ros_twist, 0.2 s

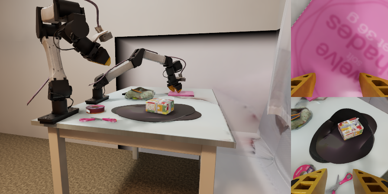R 227 -184 241, 49 63 -60, 75 -66 -8, 34. L 459 561 26, 28 24 -93, 64 -77 0, 59. Camera 551 -893 243, -22 96 -18, 98 22 0

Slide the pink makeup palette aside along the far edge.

right_twist: {linear: {x: -0.002, y: 0.004, z: 0.003}, angular: {x: 0.01, y: 0.02, z: 0.00}}
right_gripper: {position: 0.034}
left_twist: {linear: {x: -0.014, y: 0.020, z: 0.000}, angular: {x: 0.00, y: 0.00, z: 0.00}}
left_gripper: {position: 0.060}
